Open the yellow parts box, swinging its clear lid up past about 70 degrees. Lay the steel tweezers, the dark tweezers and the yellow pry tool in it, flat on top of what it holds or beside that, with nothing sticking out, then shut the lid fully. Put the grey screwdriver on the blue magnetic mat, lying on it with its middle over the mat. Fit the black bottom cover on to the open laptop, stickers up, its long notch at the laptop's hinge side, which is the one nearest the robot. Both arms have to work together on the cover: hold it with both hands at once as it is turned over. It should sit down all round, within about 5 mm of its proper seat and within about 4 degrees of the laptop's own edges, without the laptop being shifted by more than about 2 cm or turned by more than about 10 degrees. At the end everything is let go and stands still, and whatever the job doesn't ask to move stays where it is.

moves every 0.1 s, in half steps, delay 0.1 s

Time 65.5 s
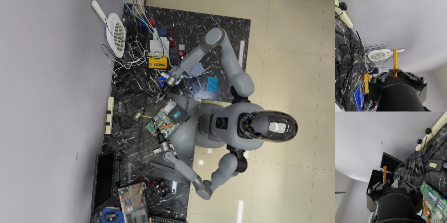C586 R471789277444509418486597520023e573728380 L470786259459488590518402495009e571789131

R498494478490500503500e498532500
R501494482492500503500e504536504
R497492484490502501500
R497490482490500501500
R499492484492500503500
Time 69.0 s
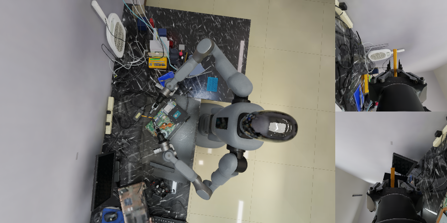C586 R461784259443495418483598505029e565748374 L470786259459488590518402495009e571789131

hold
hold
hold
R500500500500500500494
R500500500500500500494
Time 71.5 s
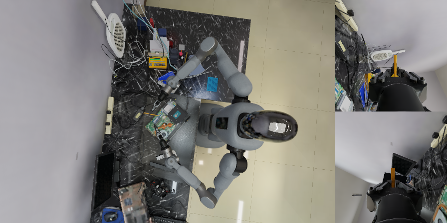C586 R466786267443496418484598507011e573750378 L475789244457493590518402500026e577775120

R518514555518500497500 L507508437482492499500
R512518555524500496500 L505512439478492500500
R509518558526500496500 L503512440476492500500
R505518558528500494500e541484517 L505514439476490500500
R505520558528500494500e539488515 L505512439476490500500
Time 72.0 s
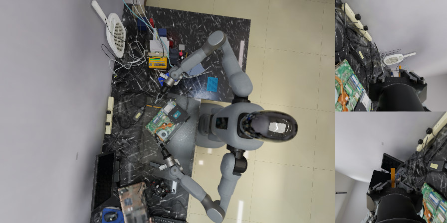C586 R470793282444518419489595528011e584743384 L475792226449510585517404522026e581752110

R503516558526500496500 L507512441478492500500
R505520558528500496500 L505514441478492500500
R503518558528500496500 L505518439476492500500
R505518558528500496500 L507518439476492498500
R503520558528500496500 L507518439478492498500
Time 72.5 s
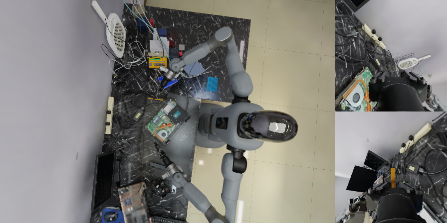C586 R471799295446538425493587549011e591739386 L475795211442526577515410541026e579723107

R503520558528500496500 L507516439478492500500
R503520558528500494500 L503514438476490500500e494412527
R505520560528500494500 L503512438476490500500e498422528
R503520560528500496500 L505514437478492500500
R503522560528500496500 L505516435478490498500
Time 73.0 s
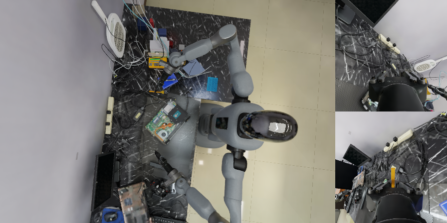C586 R473806312449561440497569572011e594736387 L476799192436543564510422562026e578698114

R503522558528500496500 L501514436476490500500
R505520558530500494500 L501512438476492500500
R505520558530500494500 L503514436478490500500
R502518556528500496500 L503514436478490500500
R502522556528500496500 L505516437478490500500
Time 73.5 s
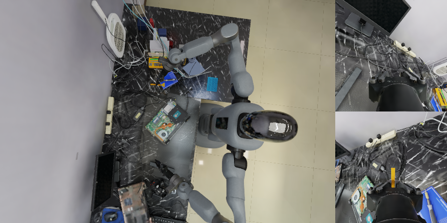C586 R474812326452576457500549587011e595733387 L475802176431554548503436577026e579687119

R502522556528500496500 L501512436476490500500e509478511
R502522556528498496500 L503514438476492500500e509482511
R503522558528498496500 L501510438478492500500
R503522558530498496500 L503514436478490500500
R502522556530498498500 L503514436476490500500
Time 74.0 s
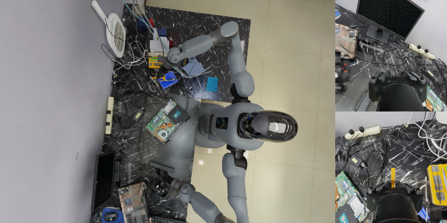C586 R475819342456587478501525597011e592727387 L476805159428563529496454589026e579681123

R500522556528498498500 L505516437476490498500
R500524554528498498500 L503514436476490500500
R500522556528498498500 L503516438478492500500
R500522554528496498500e477474492 L505516437478492498500
R498524556528496500500e475470490 L503514432476490500500
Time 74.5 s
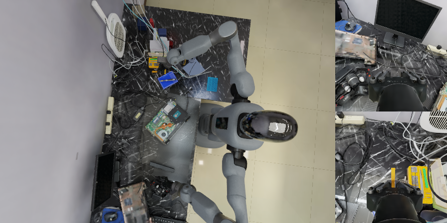C586 R476826359458591503499496600011e589724385 L477809140426567506486477596026e576678127

R497522558528496500500 L499512432476490500500e486506499
R499522560528496500500 L501514434478490500500e486510497
R496522556528496502500 L499512434478490502500
R498528554526498500500e469484486 L501516434476490500500
R496532550520498498500e463480483 L499514434476490500500
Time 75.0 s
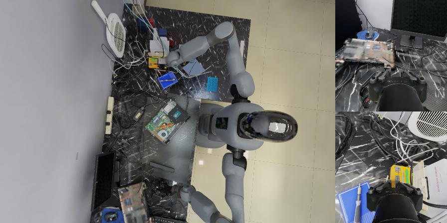C586 R475833375457587525497471596011e583720383 L477812122427566484477499597026e571679127

R490532551518498499500 L499514434478492500500
R492518531510498499500 L499508462488496499500
R493522519 L499508466488494499500e497516488
R487526519e473492486 L499508458484494501500e497522484
R490528521e469490484 L503512460486494499500
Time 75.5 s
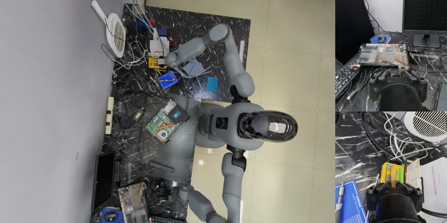C586 R473839383457585530495464593011e577719381 L477815110428562469471514595026e567683127

R495514514 L500504476492496501500
R496508506 L497502482494498500500
R498512498 L498506476494498500500
R498512498e481488487 L498504476494498500500e507516485
R498508498e481484487 L500504480494496500500e511516485
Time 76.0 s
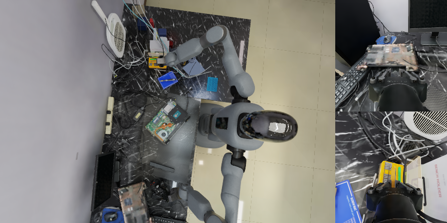C586 R473843385457585530495464593011e573718379 L477816104429560463469520593026e565686125

R496502502 L501502484494496500500
R496504500 L499502488
R498504498 L499504488496498500500
R500506498 L499502486
R498504498e485488489 L499502490496500498500e509512489
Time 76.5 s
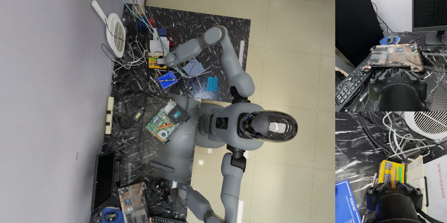C586 R473844385457585531495464593011e571717377 L477816101430558459467523591026e565688124

R498504498e485488489 L499500492e511510489
R496498498 L500502496
R496498498
R496498498
R498498498
hold
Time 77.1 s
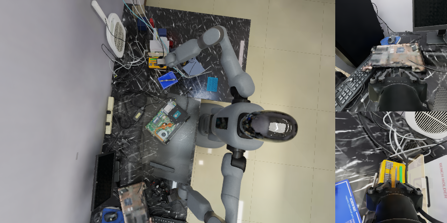C586 R472845385457585531495464593011e569716376 L477816100430558459467525591026e566689122

hold
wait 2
R500500500500500500514 L497506490488508497500
R500500500500500500507 L497514482475518492500
R502492498 L498520476469522490500
R506486494 L494516474469522492500
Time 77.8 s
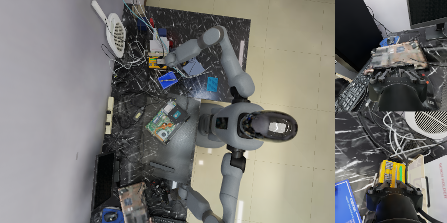C586 R472844385457585531495464593018e570715376 L476819097428555458479540589026e561692123

R508484495500502500500 L494518476469522490500e474524500
R510486497 L494516476469522490500e478524500
R512486495500502502500e504480498 L498518474471520490500
R512486495498504502500e504478496 L498518474469520490500
R511486493498506500500 L494516476469522490500
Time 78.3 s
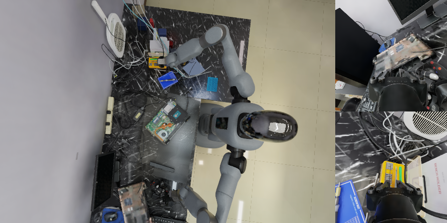C586 R474841383456585531497464593018e571712377 L475822092424550458498562578026e554697125

R509484491498506502500 L494518476469522490500
R513488489498508502500 L494518474469522490500
R515490489496512502500 L496520476469522490500
R513488485494512504500 L494516476469522490500e480532502
R513488487494512504500 L494518476469522490500e484532499
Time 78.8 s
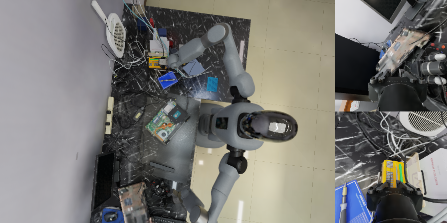C586 R477837380457584532506467594018e574710377 L473827087419545462521582553026e545705127

R513488487496512504500e510492501 L494516474469522490500
R511488487496512504500e508492501 L496518474469522490500
R515488487496512502500 L494516474469522490500
R515488487494512502500 L494518474469522490500
R511488487494512504500 L490518477469520492500
